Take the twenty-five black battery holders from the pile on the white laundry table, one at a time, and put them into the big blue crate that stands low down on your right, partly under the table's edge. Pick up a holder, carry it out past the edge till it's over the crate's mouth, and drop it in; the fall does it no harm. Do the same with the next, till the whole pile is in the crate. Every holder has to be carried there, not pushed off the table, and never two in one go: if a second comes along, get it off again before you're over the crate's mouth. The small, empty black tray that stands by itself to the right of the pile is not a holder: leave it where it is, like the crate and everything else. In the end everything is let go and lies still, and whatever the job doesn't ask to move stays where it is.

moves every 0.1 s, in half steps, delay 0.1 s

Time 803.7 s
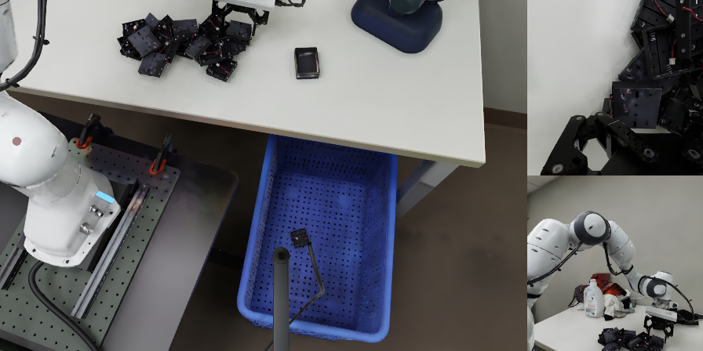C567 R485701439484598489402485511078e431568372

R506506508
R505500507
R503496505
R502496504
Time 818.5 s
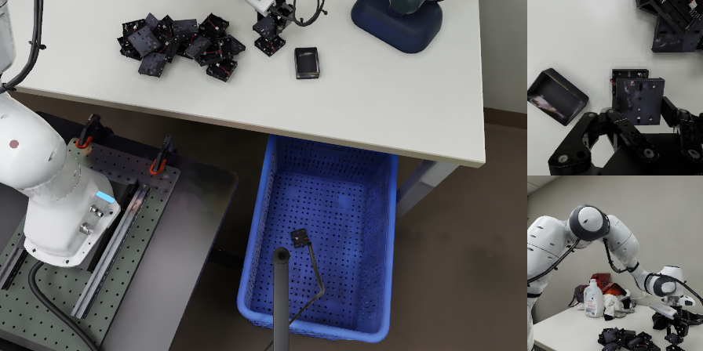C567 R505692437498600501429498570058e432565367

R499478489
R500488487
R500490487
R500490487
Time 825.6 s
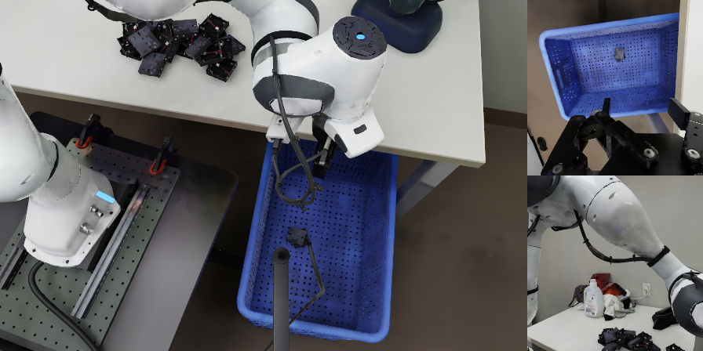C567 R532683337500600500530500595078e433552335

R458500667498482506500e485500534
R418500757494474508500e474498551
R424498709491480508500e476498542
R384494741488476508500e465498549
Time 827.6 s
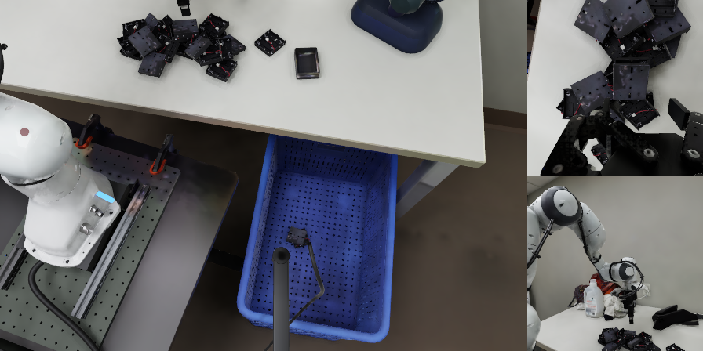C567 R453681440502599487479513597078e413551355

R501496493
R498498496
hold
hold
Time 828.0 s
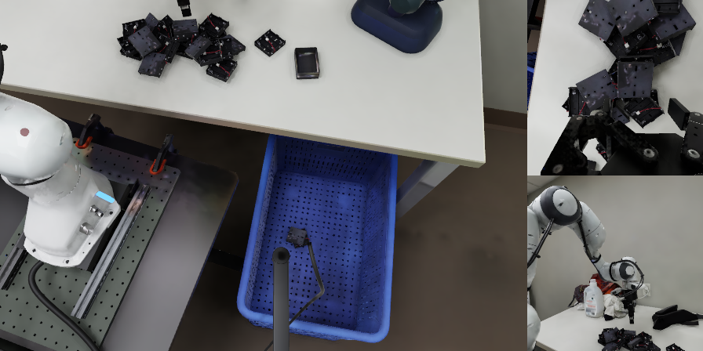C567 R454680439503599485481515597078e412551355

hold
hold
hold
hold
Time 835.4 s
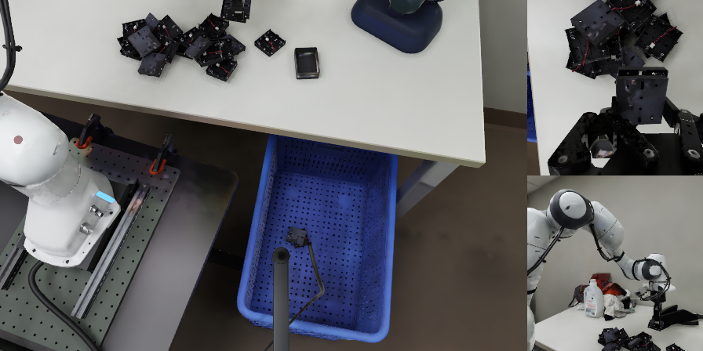C567 R490679435497600492510508599059e423556359

R530514530
R517508524
R515506520
R516506516
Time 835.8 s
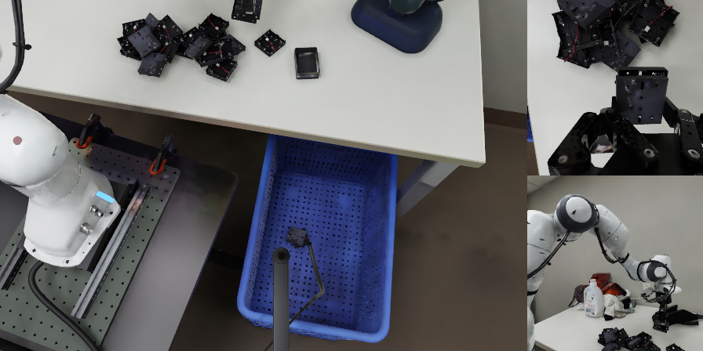C567 R494680437497600493512507599059e426559362

R515506513
R512506507
R507506504
R506502499
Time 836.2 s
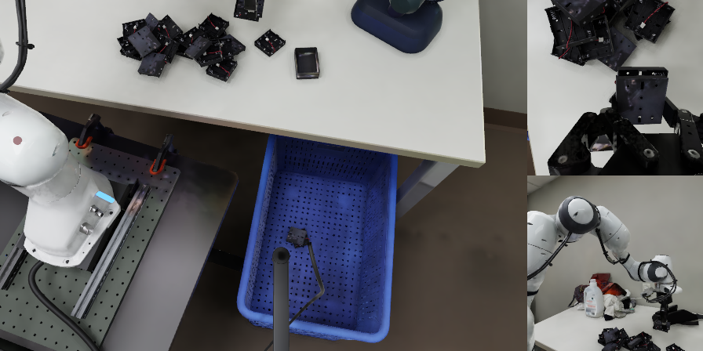C567 R496681438498600494512507599059e426559363

hold
hold
hold
hold
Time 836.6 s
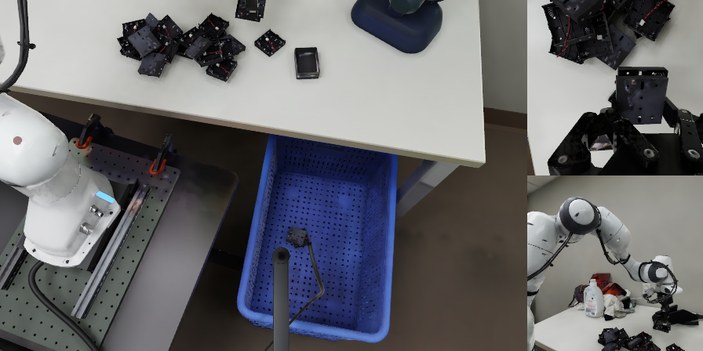C567 R497681438499600494512506599059e427560363

hold
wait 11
R504500470501500498490
R511502439504500498490
R514504423
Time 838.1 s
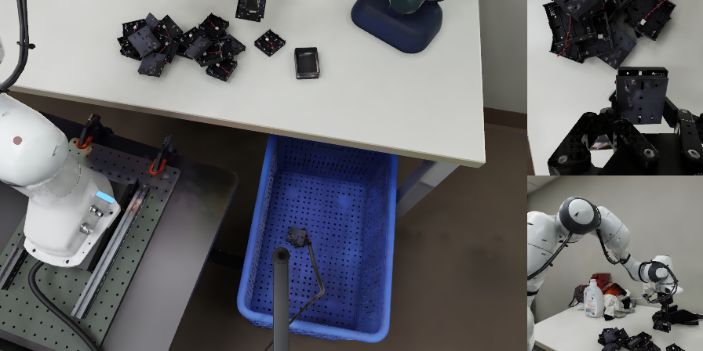C567 R497681437499600494512506599059e426559363

R515506409505500497490
R512504404507500495490
R508504411507500495490
R507510410505498494490
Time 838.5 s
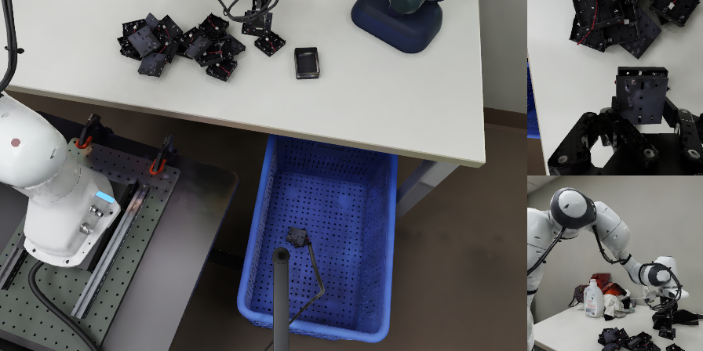C567 R501682425500600496512504599059e426556357

R507516410505498494490
R508520418505498494490
R507540428505498494490
R506558443506498492490
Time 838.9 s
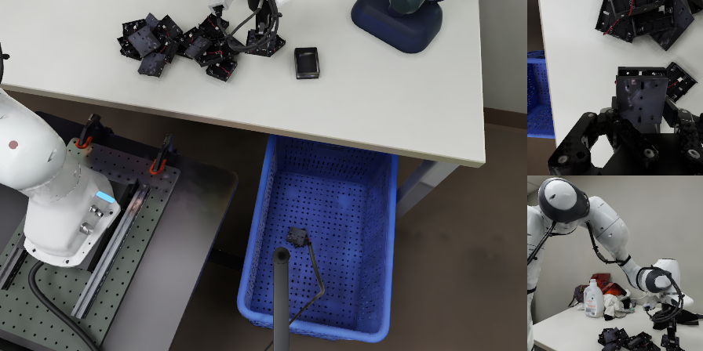C567 R503685413502600498512501599059e425554352

R503564456505498494490
R500568474504498495490
R503564490
R504560501
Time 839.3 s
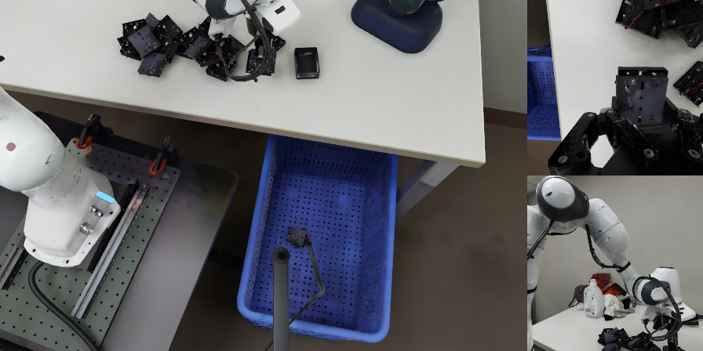C567 R503693405505600501512499599059e426554351

R506554505
R506548508
R506542508
R506536508
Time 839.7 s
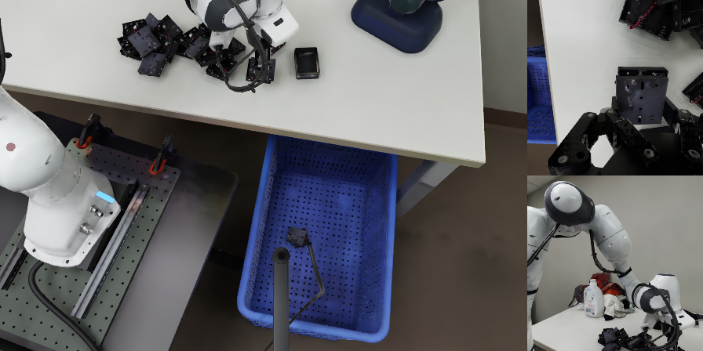C567 R503700405505600501512499599059e429556354

R508530506
R509528508
R509530508
R508530509
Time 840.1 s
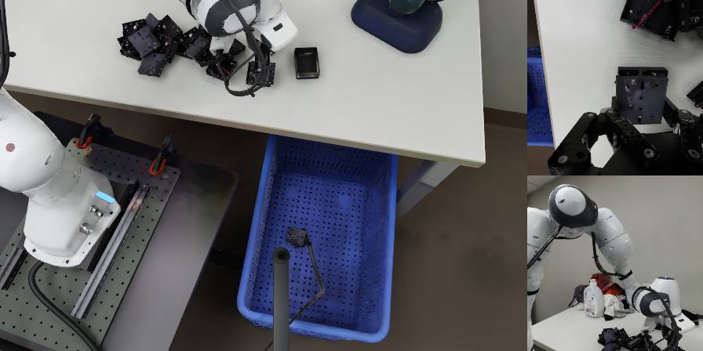C567 R503702405505600501512499599059e430557356

R508526509
R508520509
R508514509
R510512510
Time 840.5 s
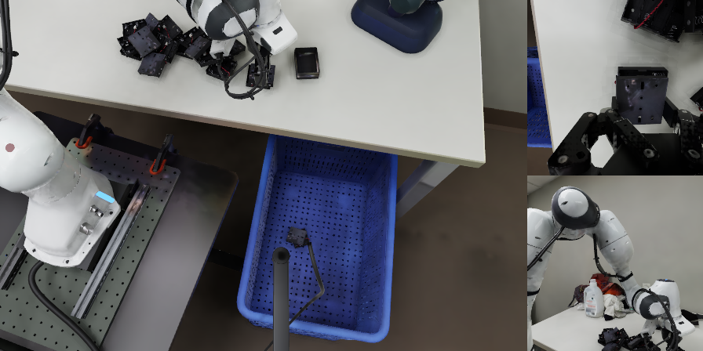C567 R503704405505600501512499599059e431558357

R510512510
R510512510
R508510509
R508508506
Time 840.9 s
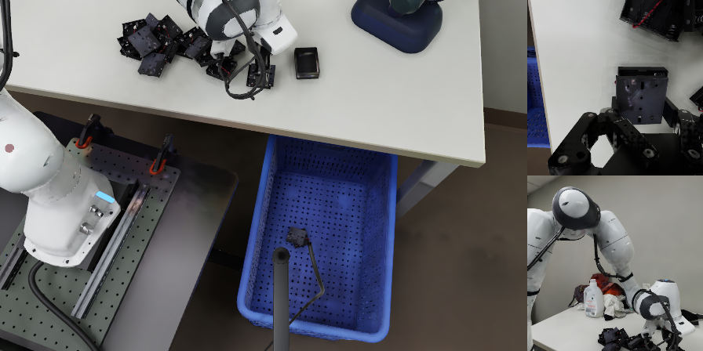C567 R503705405505600501512498599059e431558357

R506506505
R503502503
hold
hold
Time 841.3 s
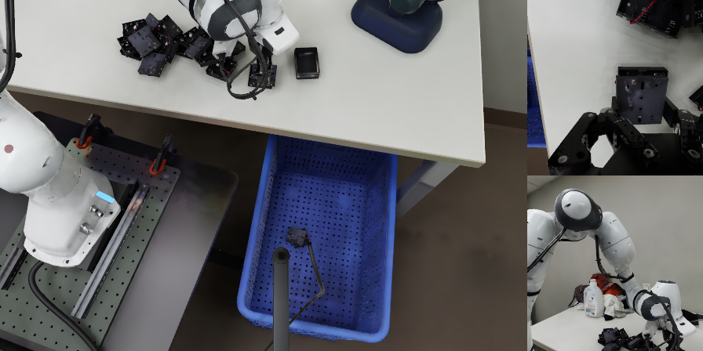C567 R504706406505600501511498599059e432559358

hold
hold
R500500500501500498514
R500500500501500498511
R492496501498500506511
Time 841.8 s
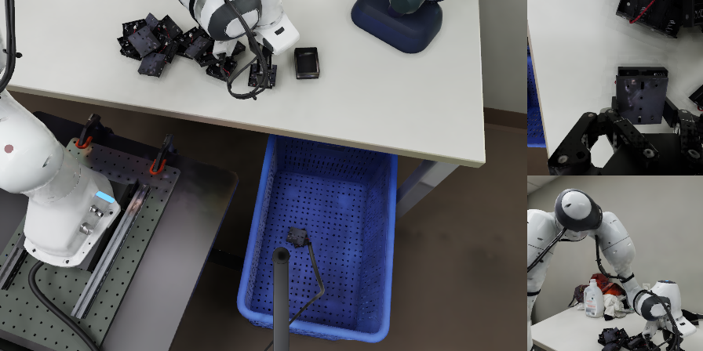C567 R504706406506600501511498599063e432559358

R484492500497502513500
R484490500497502513500
R488490498497500510500
R491492495496500507500
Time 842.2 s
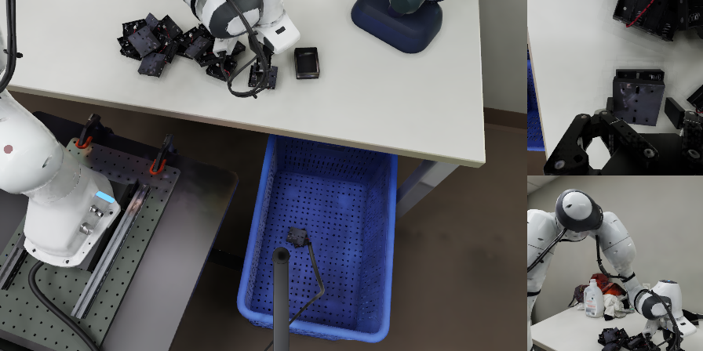C567 R503706407503600501512499599070e432560358

R489494494498500506500
R491494495
R492494494
R494494495
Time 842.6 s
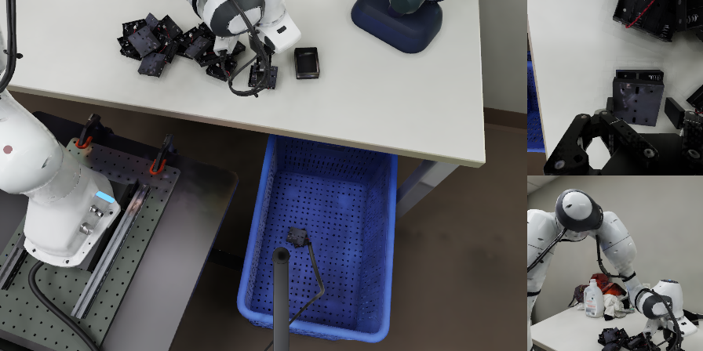C567 R503705407501600501512499599070e433560358

R495494496
R496494499
R496494499
R497494500
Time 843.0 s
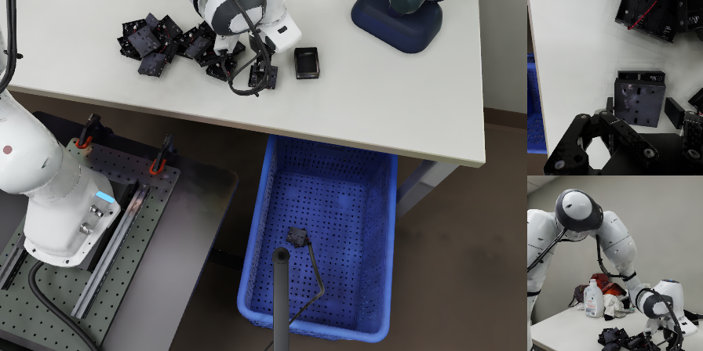C567 R502705406500600500512500599070e433560358

R498494499
R498494499
R498494499
R497496497
R497498497
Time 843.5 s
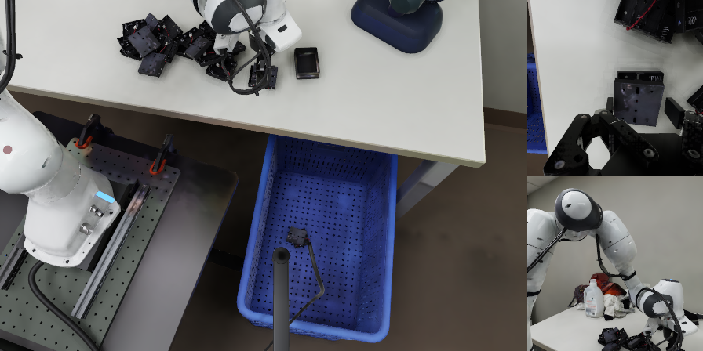C567 R502704406500600500512500599070e432559357

R497500497
R497502497
R497502497
R497502497
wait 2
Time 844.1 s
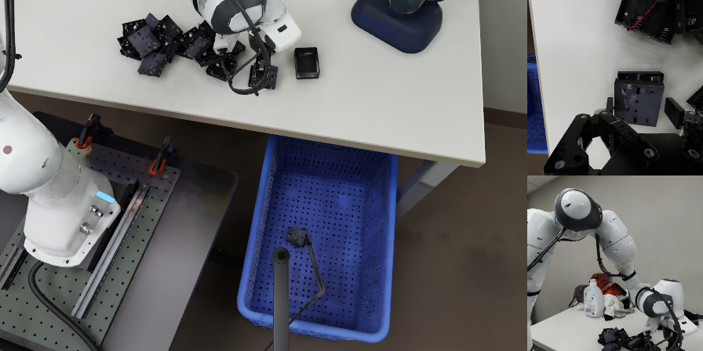C567 R502705406500600500512500599070e432559357

hold
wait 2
R501500498509500508500
R501500498520502517500
R503500497528502523500
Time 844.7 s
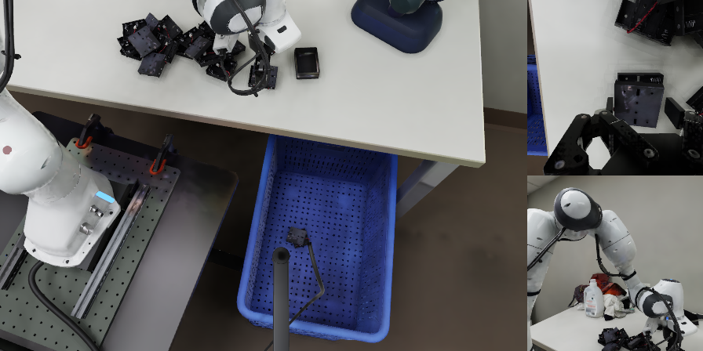C567 R502705406498600502512498599070e433559356

R506500492531502525500
R507498495522500518500
R507498504512500510500
R504498511506500505500
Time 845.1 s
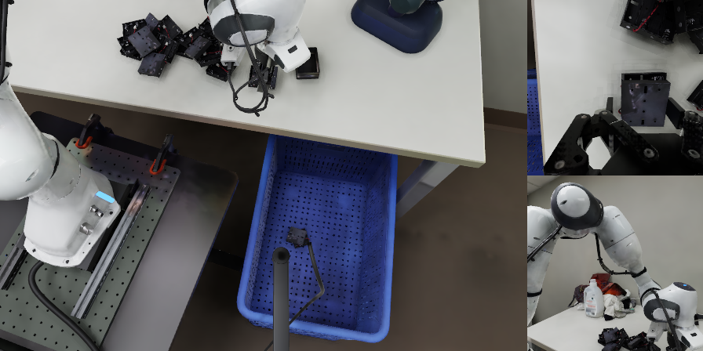C567 R502705404488598516515486598070e437559352

R500500516
R500500513
R504500508
R506502505
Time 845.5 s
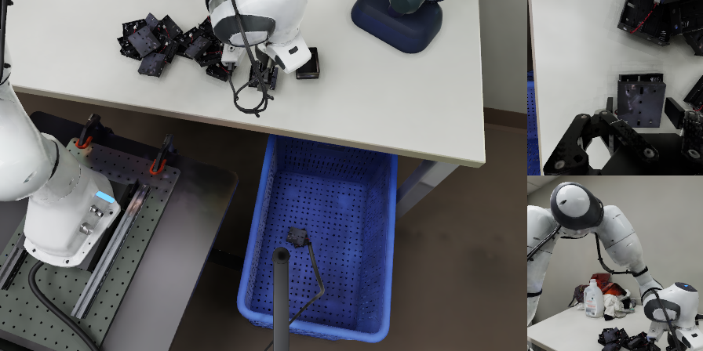C567 R501704405487598518515484598070e437559351

R506502502
R504504501
R503506500
R502508501
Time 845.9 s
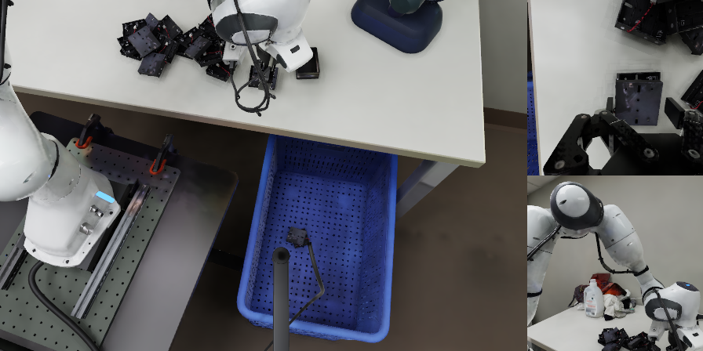C567 R502704406486597518515484598070e437559351

R502508501
R502508501
R502506501
hold
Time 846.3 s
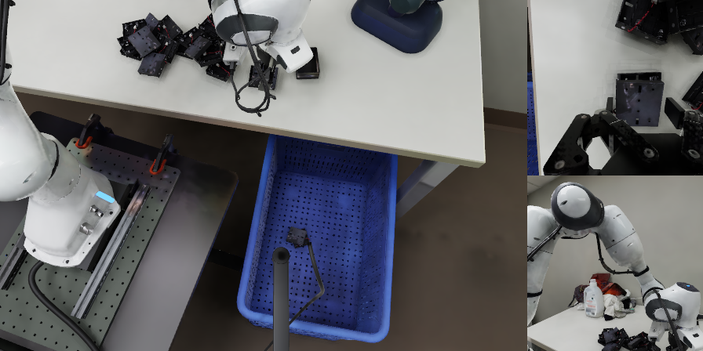C567 R502704406486597518515484598070e438559352

hold
hold
hold
hold
R500498500500500500460
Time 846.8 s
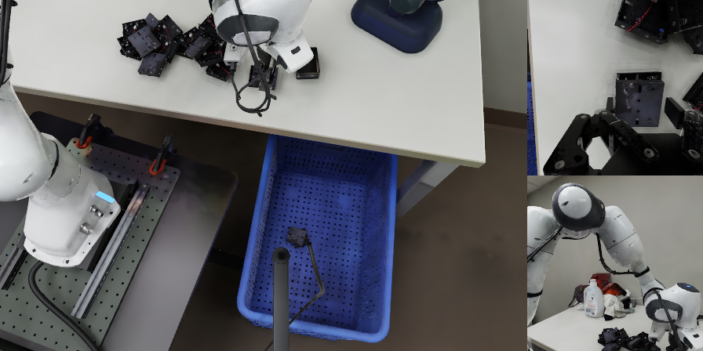C567 R502705406486597518515484598070e438560352

R500498500500500500460
R500498500500500500460
R500498500500500500460
R500498500500500500460
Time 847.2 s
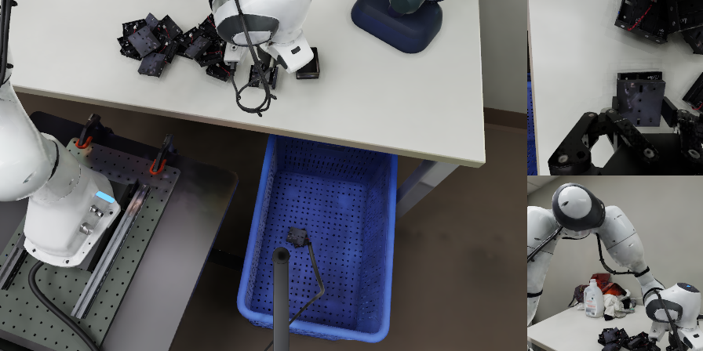C567 R502705406486597518515484598058e438560352

R500498500500500500460
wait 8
R500454497
R501408496
R502392494
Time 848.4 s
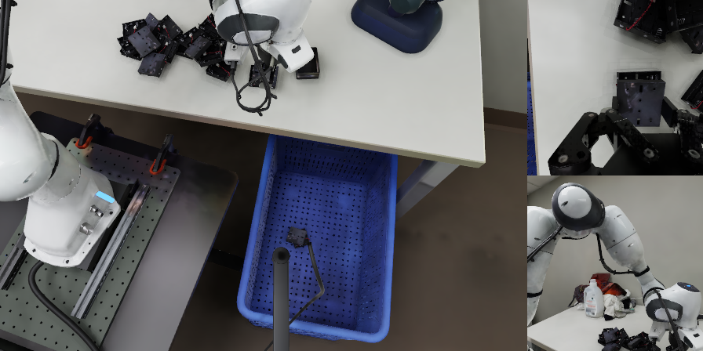C567 R502703406486597518515484598058e437559351

R502390488
R496426486
R491460485494502501490
R489488485493504499490
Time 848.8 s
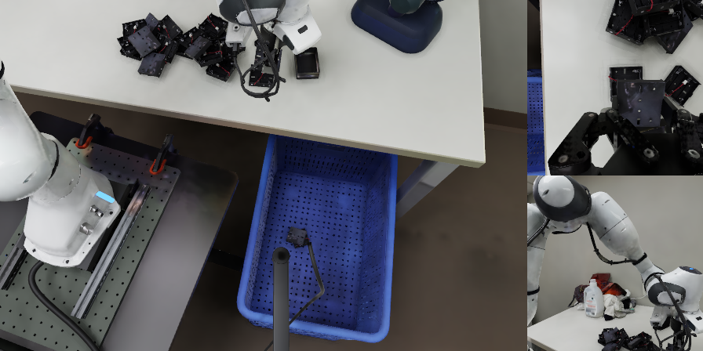C567 R504689407486597520513482597058e432554346

R489502485493504499490
R489504485493504499490
R490502487493504499490
R492500491496504499490
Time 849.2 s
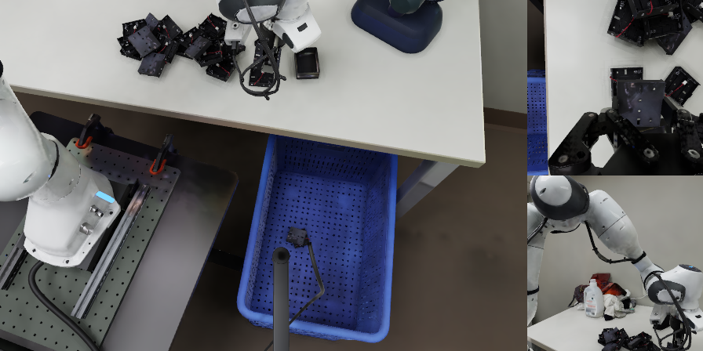C567 R503689406485597519513483598058e431554346

R494498495
R497496497
R500496497
R503496500
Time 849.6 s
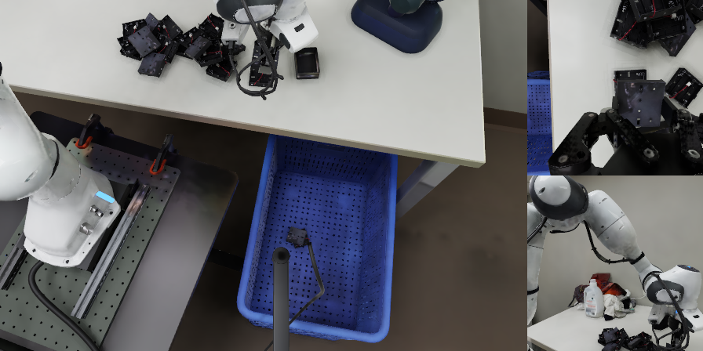C567 R502689405485597518515485598058e430553346

hold
hold
R502504501
R502504501
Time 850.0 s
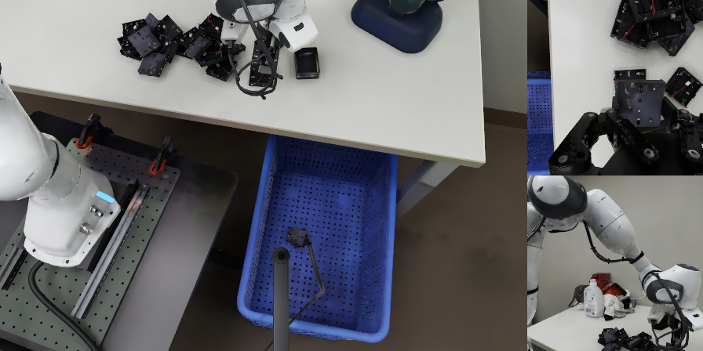C567 R502688405486597518515484598058e430553345

hold
hold
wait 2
R523502475497500497490e507502498
R572498404494502492490e511502486
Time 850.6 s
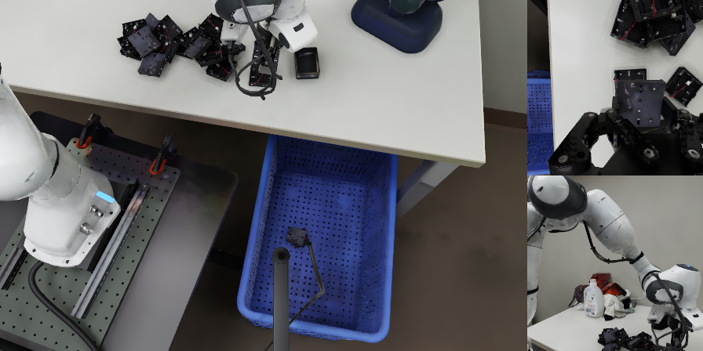C567 R503688405487598518515484598058e430553345

R627492302486504486490e519500471
R612492323489502488490e517500473
R624484261485502487490e518498463
R615474225480500486490e514498457
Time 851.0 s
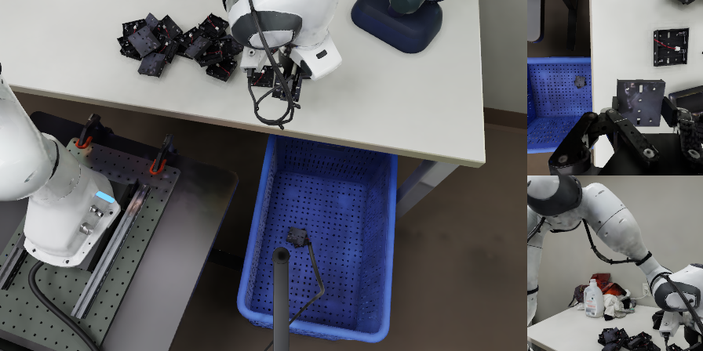C567 R517688381493599512518490598058e431553342

R584476287485498490490e511498468
R569470284484498492490e508498465
R543474341488496495490e505498475
R527480401493494496490e504500485
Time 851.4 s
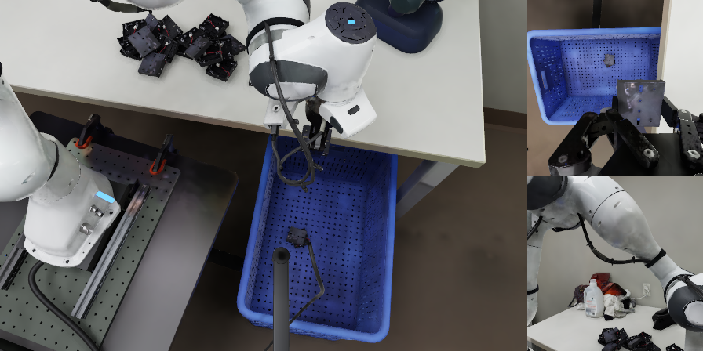C567 R531685342500600501521499598058e433552336

R515486453497494500490
R510492488499492502490
R507494501499492502490
R507494501499492502490
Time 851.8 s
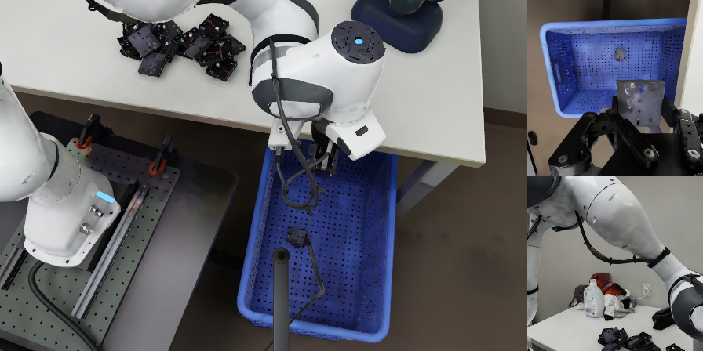C567 R532684336501600500521500598058e433552335

R506494499500492500490
R506494499
R504496498
hold
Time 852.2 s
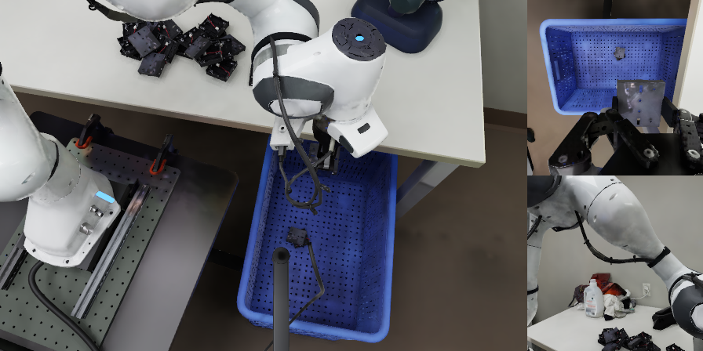C567 R533683336501600500518500598058e433552335

hold
hold
R498502496
R500502497
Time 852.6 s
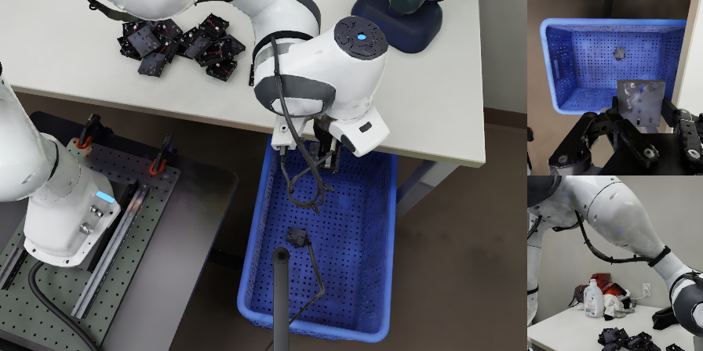C567 R533683336501600500517500598058e433552335

hold
hold
hold
hold
R500500500500502500520
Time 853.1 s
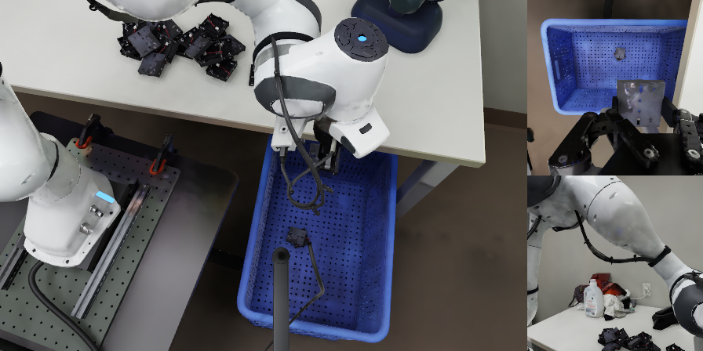C567 R533683336501600500518500598058e433552335

R500498500500502500520
R500498500500502500520
R500498500500502500512
hold
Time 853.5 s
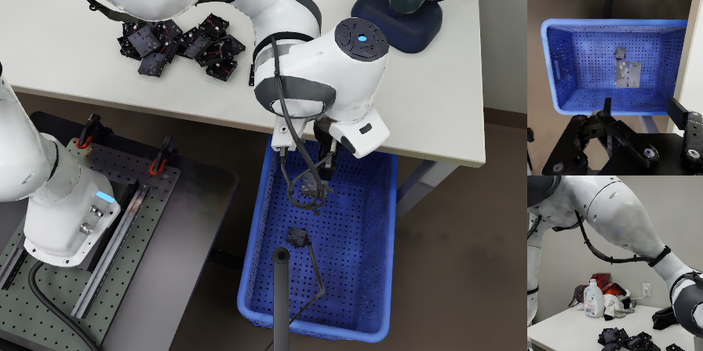C567 R533683336501600500518500598077e433552335

hold
hold
hold
hold
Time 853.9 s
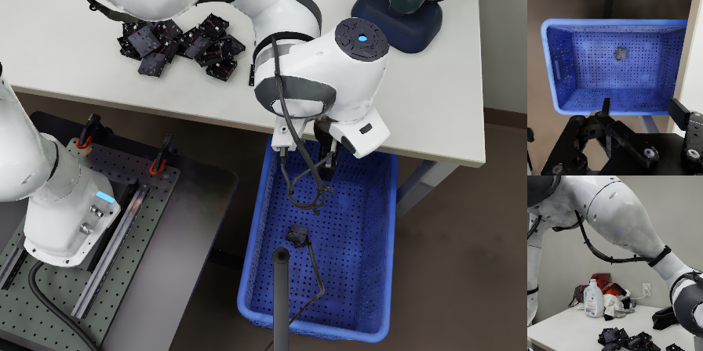C567 R533683336500600500518500598078e433552335

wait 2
R504502558499484502500e504506517
R503510704497442500500e512518561
R470526892496388499500e512538618
R467530848496402499500e512536611
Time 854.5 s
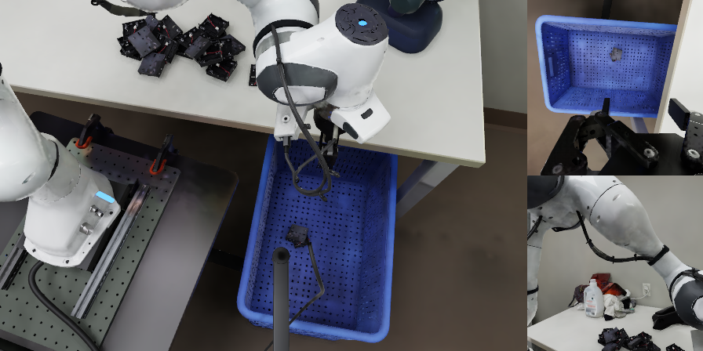C567 R533682349500600501505499600078e433553338

R470534734493434499500e514532587
R424548769493416499500e509544603
R369550817497394500500e494552614
R380538775499410502500e491542596
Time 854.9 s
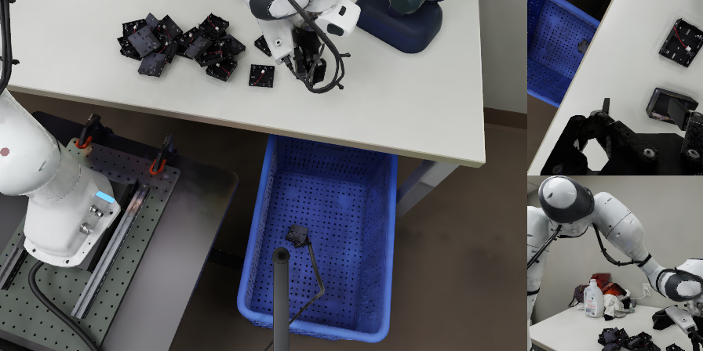C567 R523686398500600500461500592078e433557352

R413532685497442500500e493534572
R436530618497456500500e495528553
R482520547498472499500e503518528
R494512526498480499500
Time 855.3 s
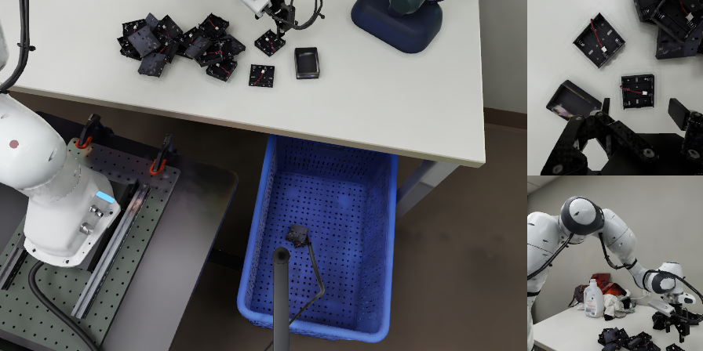C567 R505689431500600501434499575078e430561363

R500508513498486499500
R503508505498490499500
R502508504498490499500
R500510503498492499500
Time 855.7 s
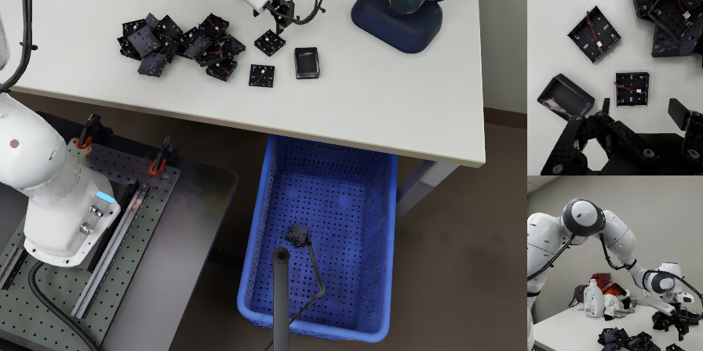C567 R505690434500600501430499572078e430562364

R500510503498494499500
R500506503
R502504501
hold
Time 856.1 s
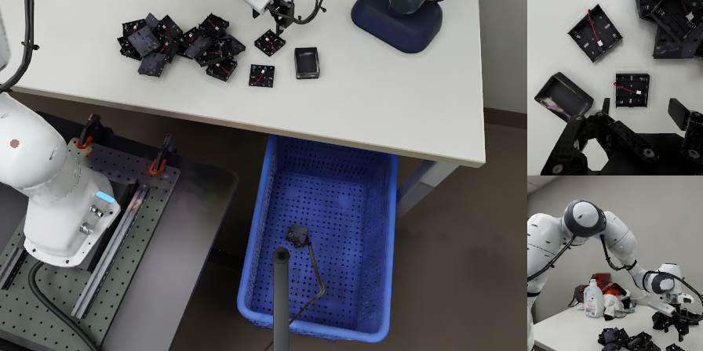C567 R505691434500600500429500570078e431562365

hold
hold
hold
hold
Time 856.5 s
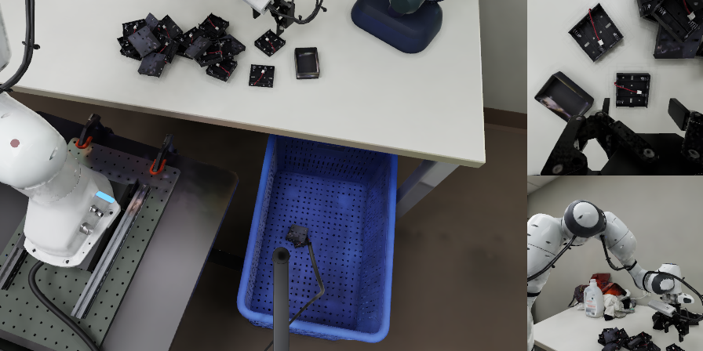C567 R505691434500600500428500570078e431563365

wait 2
R500528503
R500550503
R500560500
R499566502
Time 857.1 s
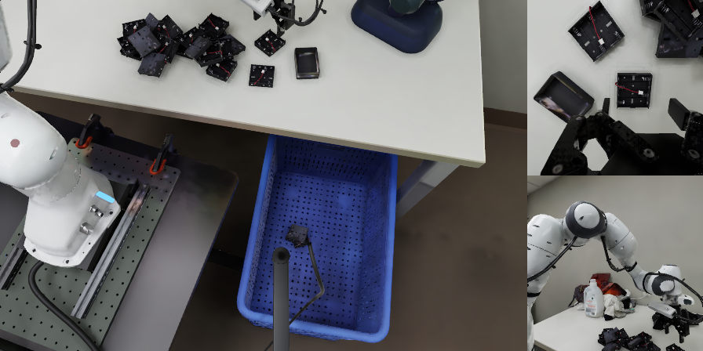C567 R505694434501600499428501570078e431564366

R496558502
R495548506
R494538508
R495530509
